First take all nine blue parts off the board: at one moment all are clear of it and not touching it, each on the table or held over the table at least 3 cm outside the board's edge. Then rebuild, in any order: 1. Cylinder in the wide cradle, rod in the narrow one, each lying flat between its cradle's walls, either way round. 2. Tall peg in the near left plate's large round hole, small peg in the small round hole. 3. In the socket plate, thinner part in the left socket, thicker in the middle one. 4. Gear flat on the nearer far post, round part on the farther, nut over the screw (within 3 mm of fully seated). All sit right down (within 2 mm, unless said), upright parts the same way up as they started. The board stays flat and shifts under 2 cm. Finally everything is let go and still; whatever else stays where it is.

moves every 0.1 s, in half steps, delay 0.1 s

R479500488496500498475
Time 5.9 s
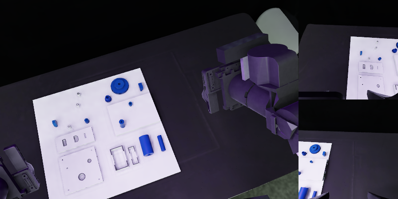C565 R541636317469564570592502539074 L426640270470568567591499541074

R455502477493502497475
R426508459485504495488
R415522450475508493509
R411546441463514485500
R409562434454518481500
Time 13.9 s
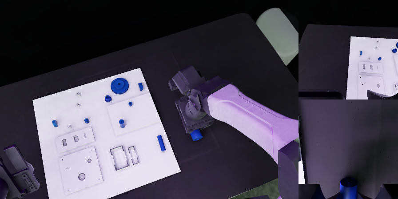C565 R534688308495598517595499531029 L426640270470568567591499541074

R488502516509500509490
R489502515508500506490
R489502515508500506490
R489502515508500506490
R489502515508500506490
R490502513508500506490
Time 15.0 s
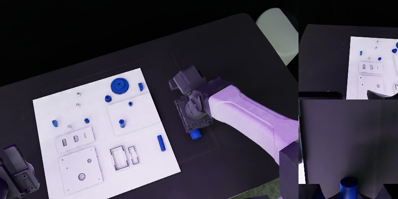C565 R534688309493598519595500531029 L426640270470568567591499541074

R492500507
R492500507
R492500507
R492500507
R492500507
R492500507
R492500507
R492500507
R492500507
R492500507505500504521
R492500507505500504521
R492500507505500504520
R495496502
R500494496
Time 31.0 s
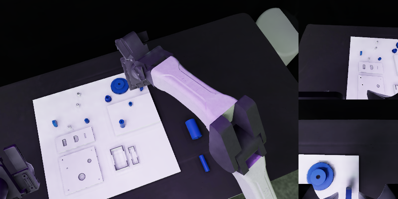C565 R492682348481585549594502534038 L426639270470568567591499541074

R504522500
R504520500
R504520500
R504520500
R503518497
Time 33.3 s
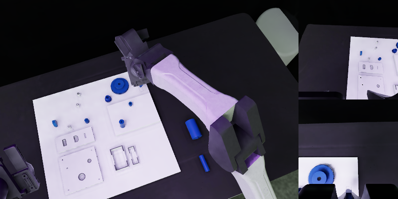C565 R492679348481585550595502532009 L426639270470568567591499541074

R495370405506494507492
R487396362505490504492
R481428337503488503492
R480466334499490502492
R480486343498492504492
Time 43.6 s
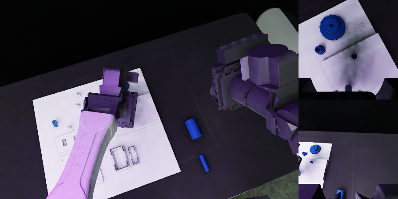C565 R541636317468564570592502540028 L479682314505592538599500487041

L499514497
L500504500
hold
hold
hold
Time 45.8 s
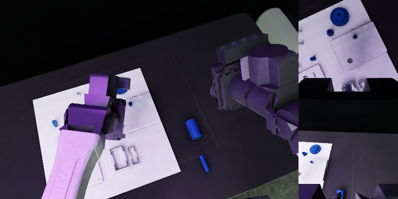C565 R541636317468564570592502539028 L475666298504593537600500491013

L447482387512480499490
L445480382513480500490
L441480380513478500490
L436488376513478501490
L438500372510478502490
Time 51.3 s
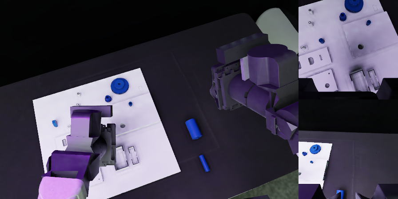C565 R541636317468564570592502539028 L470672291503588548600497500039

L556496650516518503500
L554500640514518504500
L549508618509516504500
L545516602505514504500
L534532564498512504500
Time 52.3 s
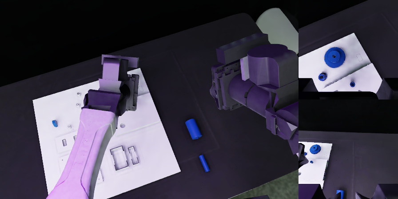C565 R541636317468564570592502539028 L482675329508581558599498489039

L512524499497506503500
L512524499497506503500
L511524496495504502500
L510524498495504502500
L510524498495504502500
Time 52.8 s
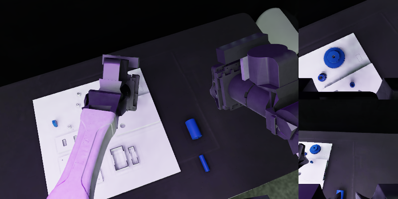C565 R541636317468564570592502539028 L483676329509581558599498488039

L507520499
L504508500
hold
L499490502
L497490501
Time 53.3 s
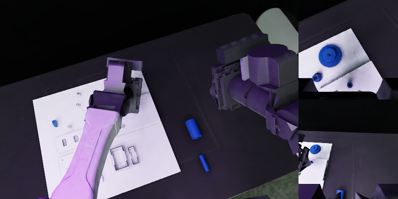C565 R541636317468564570592502539028 L484680329509583556599499486039

L499490502
L499490502
L499490502
L498492499
L498496499
L497498497
L499496497
L502500505
L505502513
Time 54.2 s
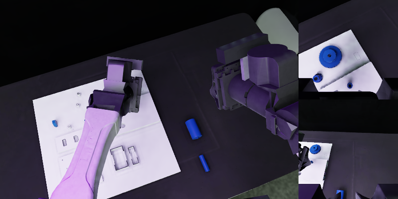C565 R541636317468564570592502539028 L484679329509582556599499486039

L507506519
L506522516
L505542503
L503552497492500503500
L503550497495500502500
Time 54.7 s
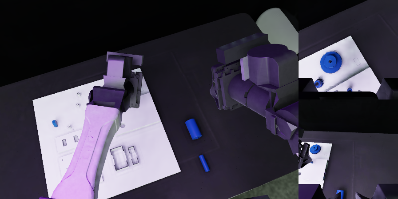C565 R541636317468564570592502539028 L484677332509581558599499486039

L503548497
L504548500
L504548500
L505540503
L504538502
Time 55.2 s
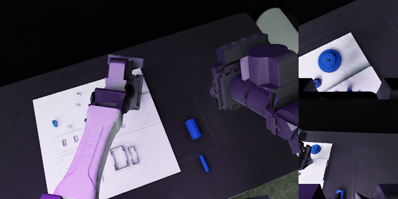C565 R541636317468564570592502539028 L485680332509581557599499486039

L504534500
L504534500
L503536499
L503536499
L503532497
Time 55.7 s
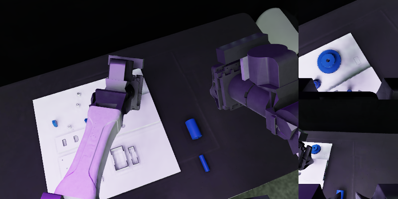C565 R541636317468564570592502539028 L485682332509581558599499486039

L503522499
L502506501
L500494504
L498492504
L499494502
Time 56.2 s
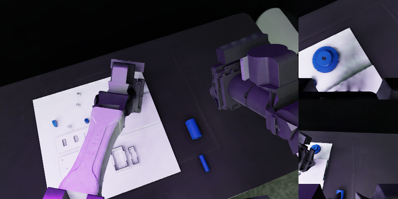C565 R541636317468564570592502539028 L485686332509582556599499485039

L499494502
L498494499
L498494499
L498494499
L498496499
L498494499
L498496499
L500496500500500500462
L500496500500500500461
L500496500500500500476
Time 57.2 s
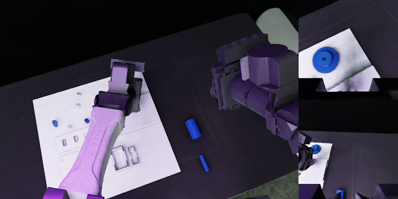C565 R541636317468564570592502539028 L485686332509582556599499485017

L500496500500500500492
L500496500500500500492
L500496500500500500492
L500496500
L498496499
L500496500
L500496500
L500496500
L500496500
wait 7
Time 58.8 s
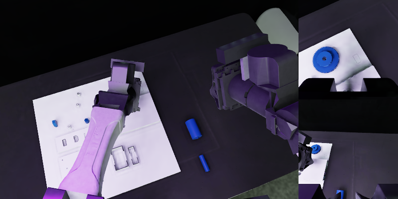C565 R541636317468564570592502539028 L485685332509582556599499485009

hold
L500472500
L500444500
L500406500504500500492
L500382496507500499492
L495396473505500498492
L491410454503500499492
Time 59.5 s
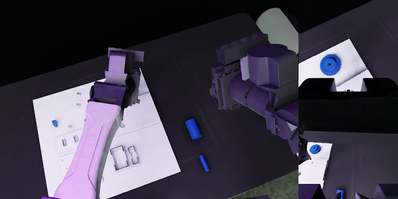C565 R541636317468564570592502539028 L486672333510580559599499485009

L483440428
L479470413498498499492
L477500403
L479506411
L479504413507498499492
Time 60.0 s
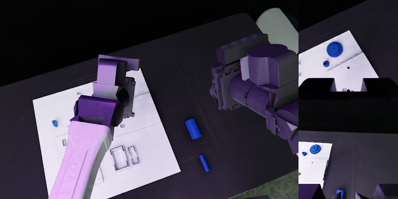C565 R541636317468564570592502539028 L482662316509582557599499485009

L478498410510496498492
L474494400512496497492
L470492394512494497492
L466498383512494497492
L464504378510494498492
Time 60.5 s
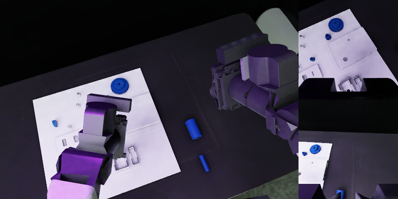C565 R541636317468564570592502539028 L478662291509582557599499486009

L464516373508492497492
L464526373507492499492
L463544375504492500492
L464558378500494500492
L469576400496494500492
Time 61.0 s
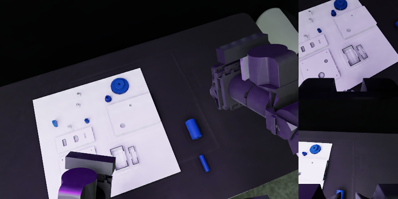C565 R541636317468564570592502539028 L471664262508579560599499488009

L474590418491496500492
L484590444488498501492
L491582467493498501492
L497562492
L497548505507500499492
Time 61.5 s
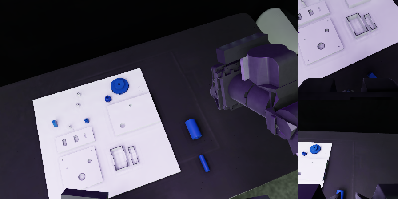C565 R541636317468564570592502539028 L466679246505584554600499492009

L500536513507500499492
L500530515507500499492
L499528513507500499492
L498530508
L498528504
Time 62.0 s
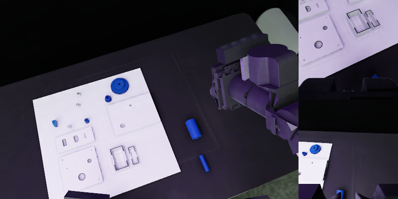C565 R541636317468564570592502539028 L466684247505582557600499492009

L498520504
L499518502
L498518499
L498518499
L499516497
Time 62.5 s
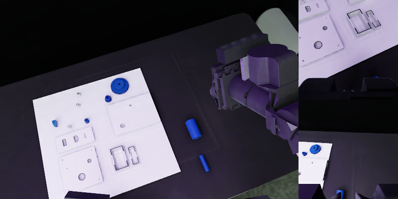C565 R541636317468564570592502539028 L466685247505581558600499492009

L500510500
hold
hold
hold
hold
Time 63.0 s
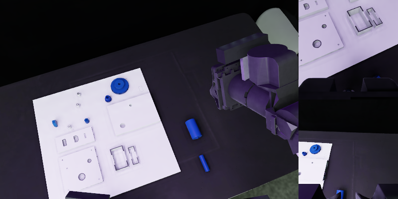C565 R541636317468564570592502539028 L466687248506581558600499492009

hold
hold
L499500497497500501520
L499500497497500501520
L501500498499500502518
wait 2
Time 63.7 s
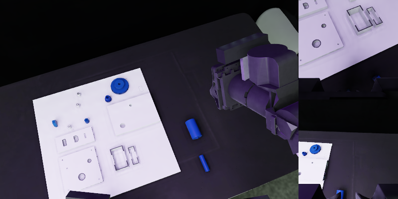C565 R541636317468564570592502539028 L466687247506582557600499492028

hold
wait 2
L498476499
L498452499
L497442512
L495440529503498499500
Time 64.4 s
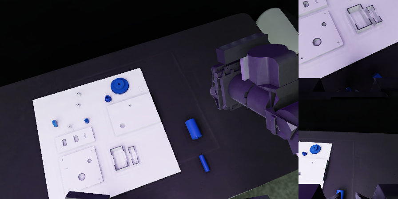C565 R541636317468564570592502539028 L466685247506583556600499492028

L485454561500496500500
L476468590496494500500
L468478626498492499500
L469482647503492499500
L471482663510492498511
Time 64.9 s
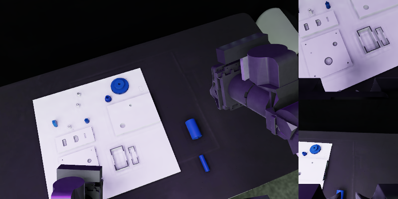C565 R541636317468564570592502539028 L462679261502585552600500498028

L469480671512490499511
L467480672513490500505
L466482669512488499500
L466486658509488500500
L468490646507488499500
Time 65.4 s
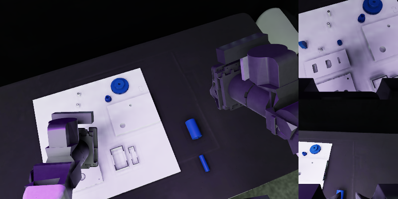C565 R541636317468564570592502539028 L456678293498584554600500504037

L471498614503488499500
L475506588498490499500
L479516554495492497500
L482522534494492499500
L488528512494494499500
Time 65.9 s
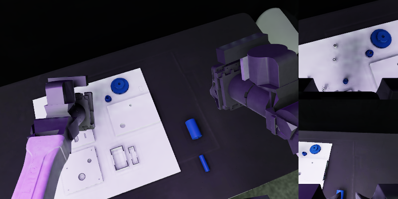C565 R541636317468564570592502539028 L451677315496582557600499508037

L491528505496494500500
L492520503498494499500
L494516504
L494514504
L494514504
L491514505
L491514505
L494514504
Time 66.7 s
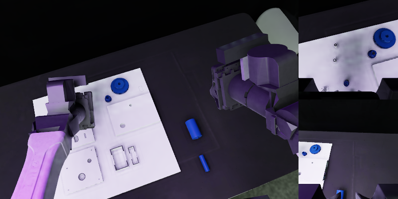C565 R541636317468564570592502539028 L451679316496583556600499509037

L494510504
L496504505
hold
hold
hold
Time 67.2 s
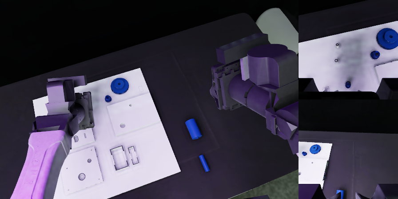C565 R541636317468564570592502539028 L450681316495583556599499511037

hold
hold
L500504504
L499506511
L500508513
L499502517
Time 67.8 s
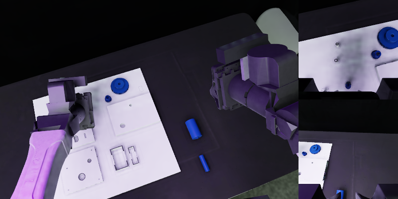C565 R541636317468564570592502539028 L450683316495584554599499511037

L499498517
L500494520
L500496520506502501500
L500502515
L499506513
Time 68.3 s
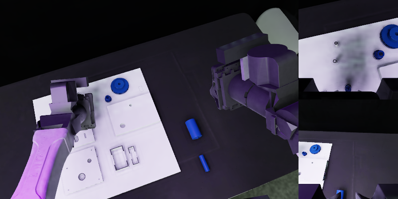C565 R541636317468564570592502539028 L450686317495584554599499511037

L499508511
L500506509
L500504504
hold
hold
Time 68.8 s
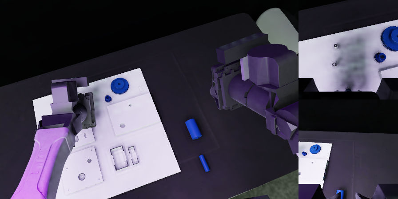C565 R541636317468564570592502539028 L450687319495583555599499511037

hold
hold
hold
hold
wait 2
L500500500500500500462
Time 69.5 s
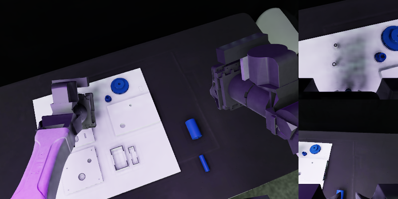C565 R541636317468564570592502539028 L450688319495583555599499511037

L500500500500500500462
L500500500500500500477
L500500500500500500492
L500500500500500500492
L500500500500500500492
L502470501
L502440501
L498412499504500500492
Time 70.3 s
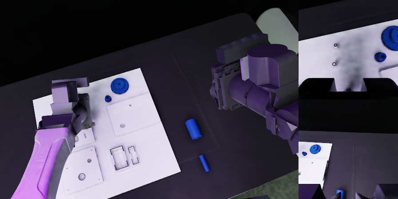C565 R541636317468564570592502539028 L450687319495584555599499511009

L496390500511498501492
L479388475511494501492
L463382452513490501492
L438402420511482501492
L420434392506476501492
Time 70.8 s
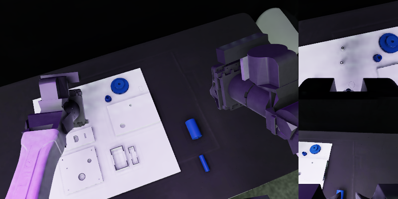C565 R541636317468564570592502539028 L446675316493582557599499514009

L411468379500470500492
L409484383500466500492
L410488390504464502492
L411486397507464503492
L412494404507464503492
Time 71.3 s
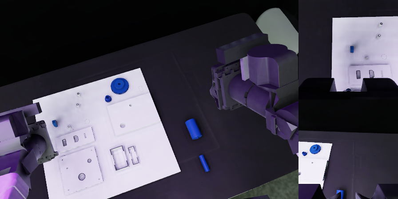C565 R541636317468564570592502539028 L428675289483585550594499534009

L413504411507466503492
L428514427507472503492
L443522443507480503492
L463518470511488505492
L473514492513494506492
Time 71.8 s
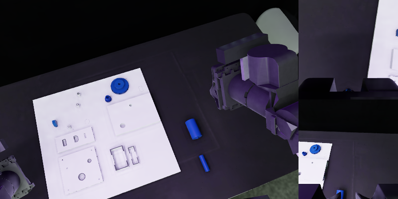C565 R541636317468564570592502539028 L413683269474587542585500553009

L483506508514498509492
L487502518514498509492
L490502517513500506492
L492504516509500504492
L494506513507500503492
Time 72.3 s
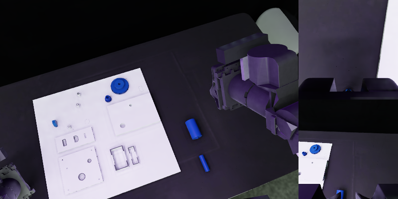C565 R541636317468564570592502539028 L411688267471585544583500555009

L496506509
L498502508
L500500504
hold
hold
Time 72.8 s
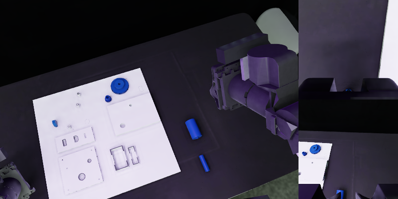C565 R541636317468564570592502539028 L410689269470583546583500555009

hold
L502502501501500498520
L502500501501500498520
L502502501501500498518
hold
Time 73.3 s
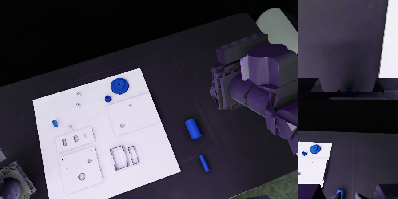C565 R541636317468564570592502539028 L410689269470583546583500555029

hold
hold
hold
hold
L499472502
